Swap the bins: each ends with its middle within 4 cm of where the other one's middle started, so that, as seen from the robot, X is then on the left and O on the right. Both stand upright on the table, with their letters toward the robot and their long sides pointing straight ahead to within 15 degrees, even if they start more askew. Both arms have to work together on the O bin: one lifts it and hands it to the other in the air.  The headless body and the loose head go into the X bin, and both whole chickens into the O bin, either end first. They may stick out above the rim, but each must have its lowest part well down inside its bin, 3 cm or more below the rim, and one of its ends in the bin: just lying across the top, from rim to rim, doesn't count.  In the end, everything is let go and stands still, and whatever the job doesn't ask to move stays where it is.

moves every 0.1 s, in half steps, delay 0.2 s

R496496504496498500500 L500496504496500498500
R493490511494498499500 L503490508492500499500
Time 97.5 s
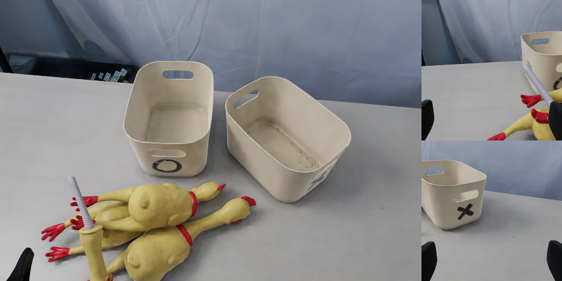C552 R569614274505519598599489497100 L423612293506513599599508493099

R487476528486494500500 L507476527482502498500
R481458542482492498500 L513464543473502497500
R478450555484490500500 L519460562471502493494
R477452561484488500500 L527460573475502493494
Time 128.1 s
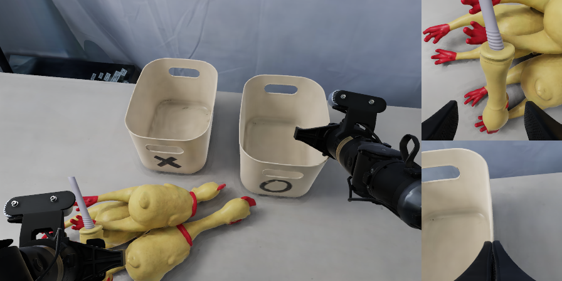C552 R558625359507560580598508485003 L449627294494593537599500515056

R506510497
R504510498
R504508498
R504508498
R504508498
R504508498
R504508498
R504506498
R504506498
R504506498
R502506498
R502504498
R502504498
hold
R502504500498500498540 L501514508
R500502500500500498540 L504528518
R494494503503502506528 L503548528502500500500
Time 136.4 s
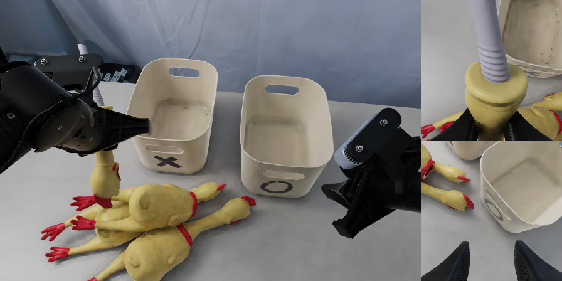C552 R543603315466578553571485568042 L457601335495586551599499511019

L509484561507504507490
L509486561507504507490
L510486569509504507490
L512484583511506507490
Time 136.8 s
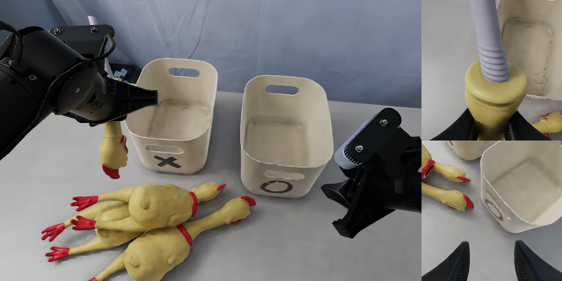C552 R543603315466578553571485568042 L459597345495583555600500508019

L508490566509504507490
L510498567509504507490
L513502575509504507490
L514502587511506509490
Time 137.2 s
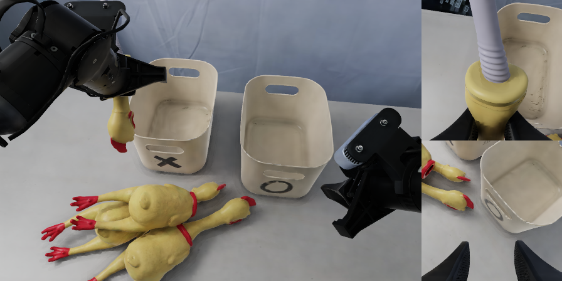C552 R543603315466578553571485568042 L461594357495580560600501506019

L508504566507504507490
L509520563505504509490
L512532569505502509490
L515542579505502511490
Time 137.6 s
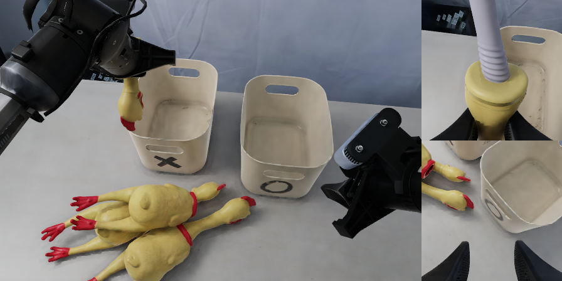C552 R543603315466578553571485568042 L464594368495577563600503504019

L509536559505502509490
L508546549503502512490
L510556549501500512490
L513566557503500512490
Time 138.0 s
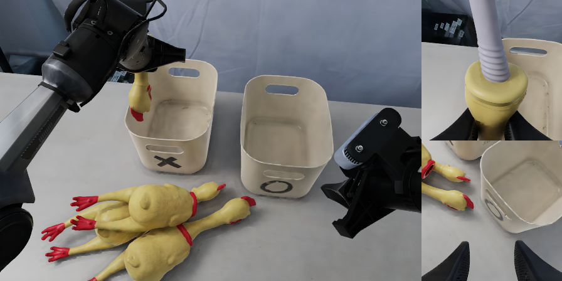C552 R543603315466578553571485568042 L466600378493576565600507503019

L511554545503502510490
L511558539503502510490
L515560541505502509490
L515570545505502509490
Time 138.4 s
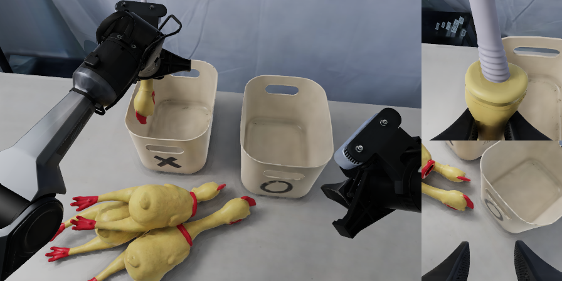C552 R543603315466578553571485568042 L467610385488576564599513503019

L514556535505502507490
L513558529505502507490
L513556527505504507490
L513556525507504505490
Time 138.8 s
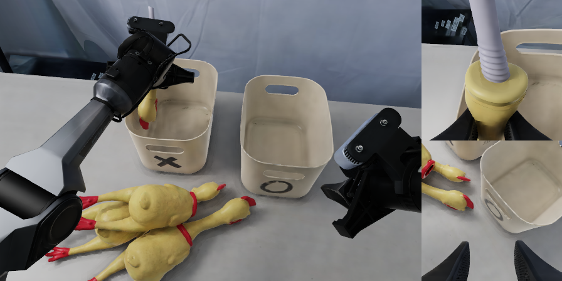C552 R543603315466578553571485568042 L467620390484576563598518503019

L512558521505504505490
L512554517503502506490
L512536513
L513528509
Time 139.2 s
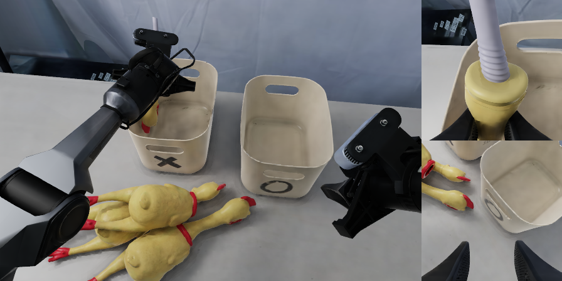C552 R543603315466578553571485568042 L467628393482574564598521503019

L511522509
L511520509504504504490
L511526507
L511528505
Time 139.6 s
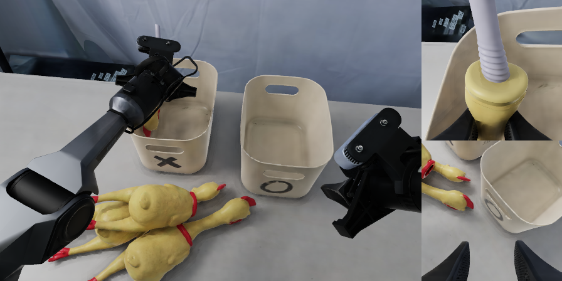C552 R543603315466578553571485568042 L467632394481574564597522504019

L511532505
L509532505500502504490
L508526503
L508518503
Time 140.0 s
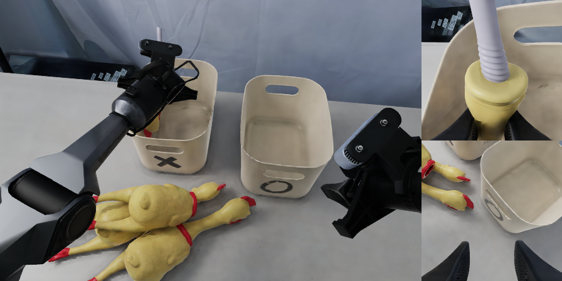C552 R543603315466578553571485568042 L467634394481574565597523503019

L508512503
L508508503
L508508503
L508508503
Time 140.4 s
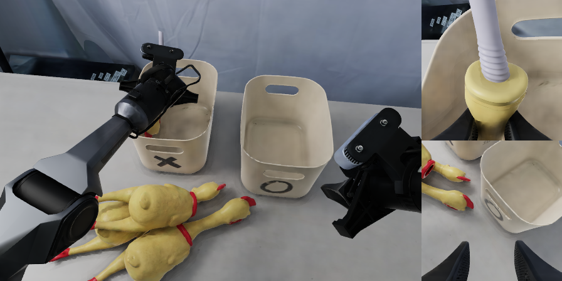C552 R543603315466578553571485568042 L467636394480574564597524503019

L506506503
L504504504
L504502502
hold
hold
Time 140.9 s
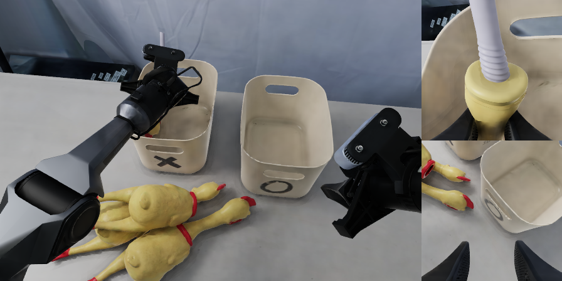C552 R543603315466578553571485568042 L468637394480573565597525502019

hold
hold
hold
L500502498500500500520
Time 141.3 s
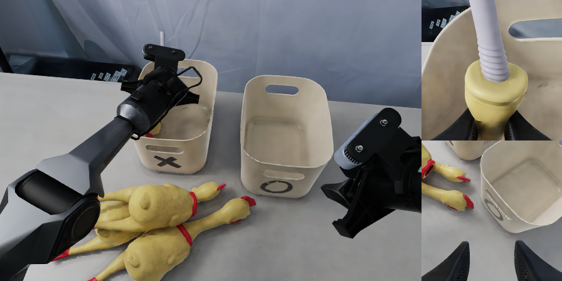C552 R543603315466578553571485568042 L468637395480573565597524502019

L500502498500500500520
L500500498500500500515
hold
L498494500
L498496500
